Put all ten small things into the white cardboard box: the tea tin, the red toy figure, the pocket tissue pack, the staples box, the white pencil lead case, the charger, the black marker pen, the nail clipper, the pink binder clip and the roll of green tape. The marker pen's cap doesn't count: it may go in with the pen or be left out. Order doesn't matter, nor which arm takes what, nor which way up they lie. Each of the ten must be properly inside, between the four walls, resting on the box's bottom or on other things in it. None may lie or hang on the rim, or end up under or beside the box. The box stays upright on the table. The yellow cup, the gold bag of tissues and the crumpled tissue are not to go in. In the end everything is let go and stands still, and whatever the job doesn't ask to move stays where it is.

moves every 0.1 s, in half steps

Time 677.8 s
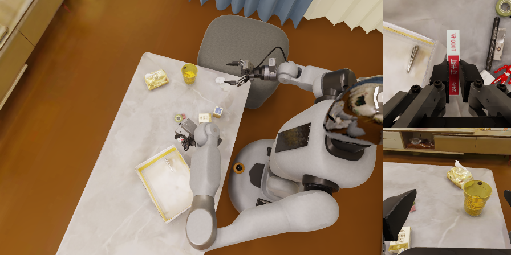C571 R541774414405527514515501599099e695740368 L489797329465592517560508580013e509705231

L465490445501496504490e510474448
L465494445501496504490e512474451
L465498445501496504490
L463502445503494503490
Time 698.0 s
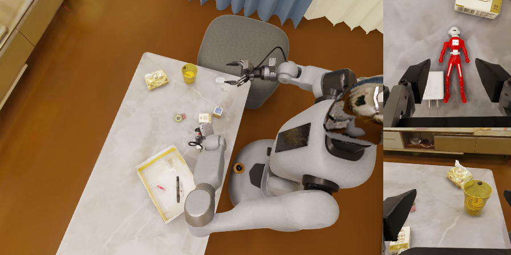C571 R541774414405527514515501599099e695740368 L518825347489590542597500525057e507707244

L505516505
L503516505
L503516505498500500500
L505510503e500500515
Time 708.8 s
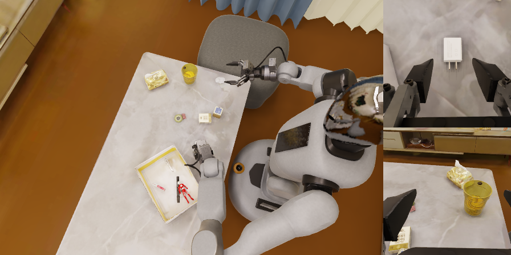C571 R541774414405527514515501599099e695740368 L513820329487584552597498526050e515707215

L501526506
L503522505
L500522506496502499500
L502522510
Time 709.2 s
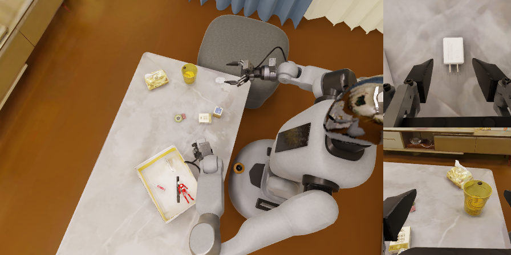C571 R541774414405527514515501599099e695740368 L513824331488586550597500525050e514709220

L501518506
L503518503
L503518505498500500500
L503518505
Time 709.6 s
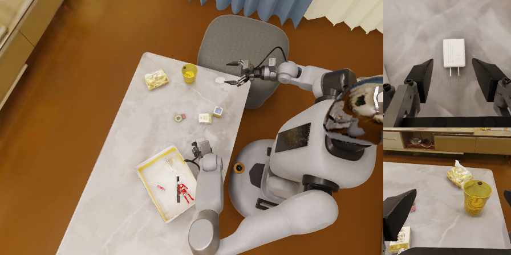C571 R541774414405527514515501599099e695740368 L513826332487586549597500525050e513711222

L505516503498502499500
L502510500e495496514
L504506499e496494509
hold
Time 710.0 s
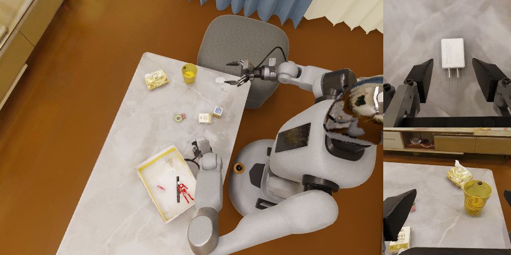C571 R541774414405527514515501599099e695740368 L513828333488587549597500524050e512711225

hold
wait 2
L499516504500498500500
L498528509
L501524504
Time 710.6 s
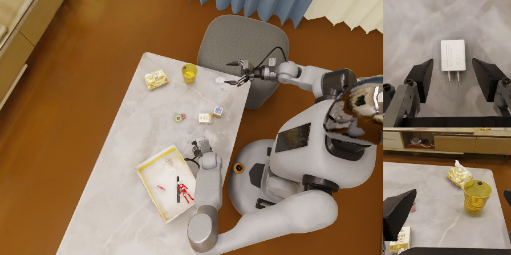C571 R541774414405527514515501599099e695740368 L513830334488586549597500525050e512712226

L499520504498498500500
L498520509
L502522510
L500518506
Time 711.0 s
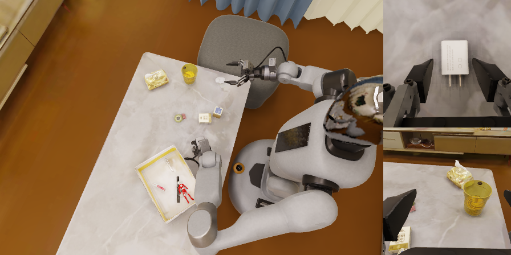C571 R541774414405527514515501599099e695740368 L512835336487587548597501525050e512715229

L500516506500498498500
L500514508
L500514508
L502514508
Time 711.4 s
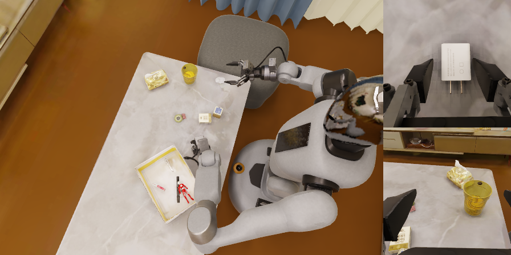C571 R541774414405527514515501599099e695740368 L512837337487587548597500526050e512717231

L503510503500500500460
L502504501500500500460
L502502500500500500462
L502502500500500500469
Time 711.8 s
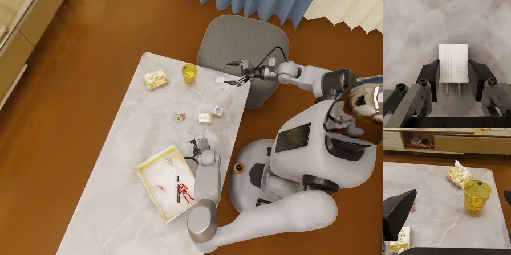C571 R541774414405527514515501599099e695740368 L512838338487587548597500526032e512718232

L502502500500500500469
L504502499500500500469
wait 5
L503484497
L501468496502502500490
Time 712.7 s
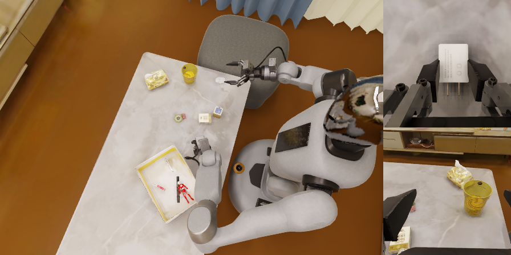C571 R541774414405527514515501599099e695740368 L513838337487587547597500526032e512718231

L492430492506506500490
L484404487511512503490
L476392477512514505490
L475394467509514504490e520434423
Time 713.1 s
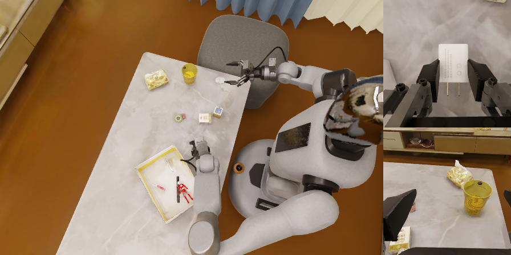C571 R541774414405527514515501599099e695740368 L510819332490584554598500518032e513705219

L465406461505514503490e525440428
L459418461503512503490
L455434462501510506490
L457448461501508504490
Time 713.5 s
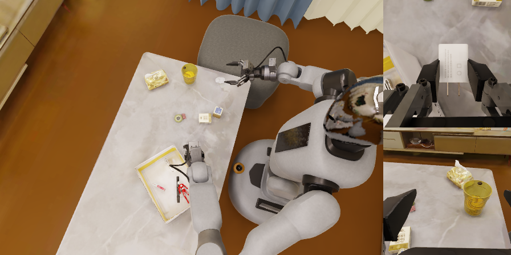C571 R541774414405527514515501599099e695740368 L503805324494583556600501509032e518695207

L459460461499508502490
L450462457497508505490
L445470454497506505490
L443474453497506503490
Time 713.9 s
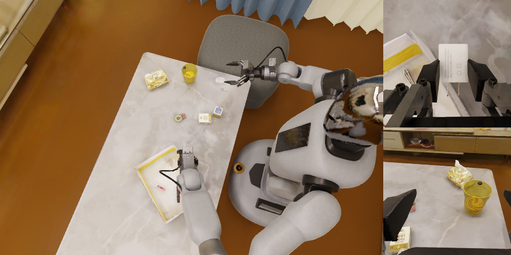C571 R541774414405527514515501599099e695740368 L496799315497584554600502502032e522689202

L442484451495506503490
L438488450493506506490
L446502450493506504490
L446512450493506504490
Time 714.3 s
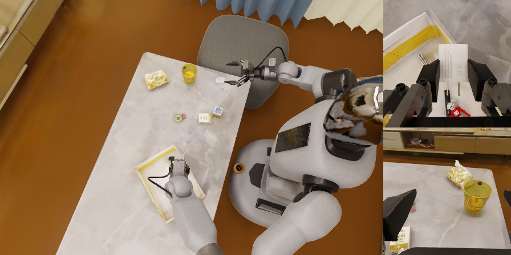C571 R541774414405527514515501599099e695740368 L487799305499586550600503496032e523686200

L453528452491506504490
L461538458491508504490
L476550469490508502490
L484560471488506501490
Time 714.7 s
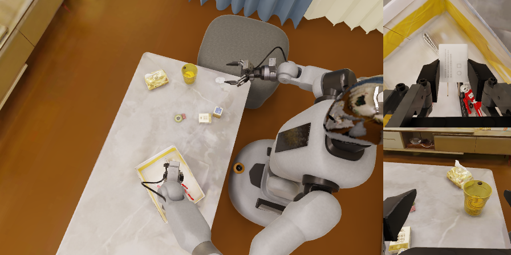C571 R541774414405527514515501599099e695740368 L481808297500590544599505490032e521687203

L494562483486508501490e480530528
L498564490486508501490e479532532
L501558498488508501490
L498548499488506501490
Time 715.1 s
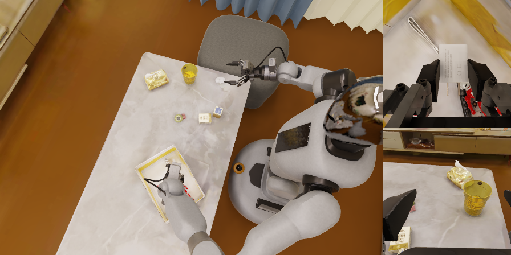C571 R541774414405527514515501599099e695740368 L483821295502594535599504483032e517692210

L496538499490504501490
L494520500494502501490
L493516498496502501490
L494518500496502501490
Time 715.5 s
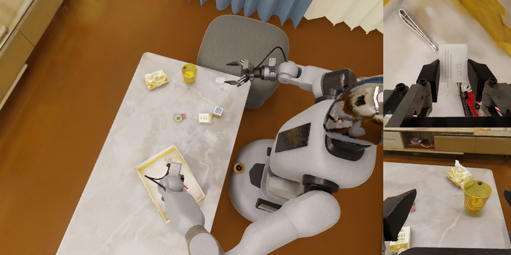C571 R541774414405527514515501599099e695740368 L483826295503595531598503482032e514694214

L497520503
L497516503497500503490
L494512501
L497510503498502500490
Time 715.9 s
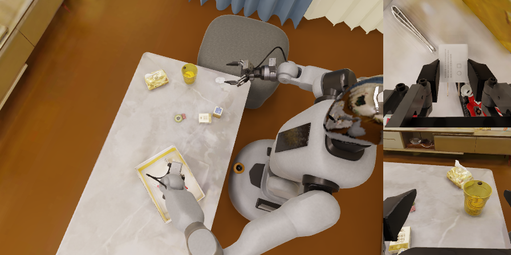C571 R541774414405527514515501599099e695740368 L483830295503596529598503481032e513696216

L495512503
L493510504498502500490
L494504501498500500514
L494500501500500502513e501508498
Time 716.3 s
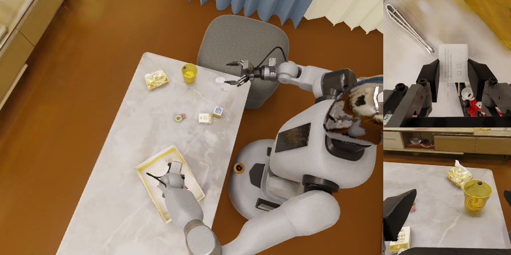C571 R541774414405527514515501599099e695740368 L483832295503596528598502480037e513697218

L494500500500500502511e502508493
L496498499
L497496503
L494496501
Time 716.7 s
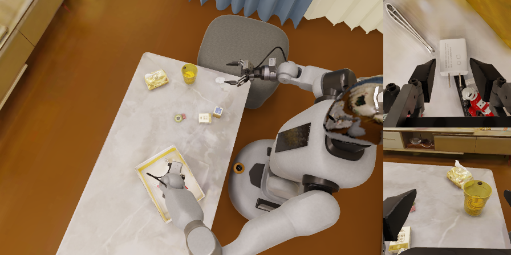C571 R541774414405527514515501599099e695740368 L483832295503596528598503480044e513698218

L494496501
L496496501
L496498501
L496498501
L496498501
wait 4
L500480498
L499462496501500498500
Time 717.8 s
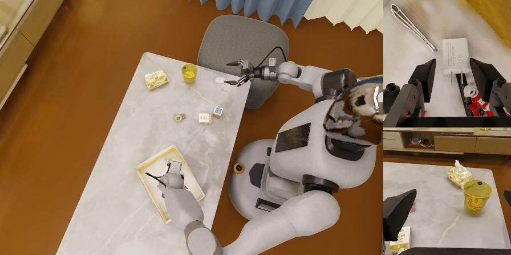C571 R541774414405527514515501599099e695740368 L482830295503596528598503480044e514697216

L500428500509502496500
L501404506515502492500
L503392528516504492500
L510394547516504492500
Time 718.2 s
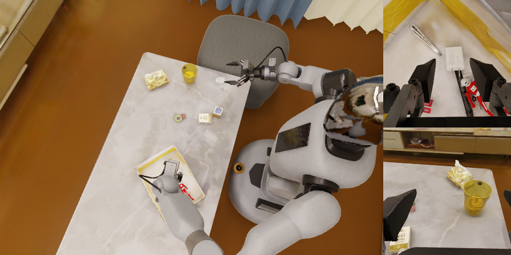C571 R541774414405527514515501599099e695740368 L482811298509593536598499478044e516689210

L521424557513504495500e509492485
L524452556509502496500e501506496
L538480561509504494500
L541492564509504494500
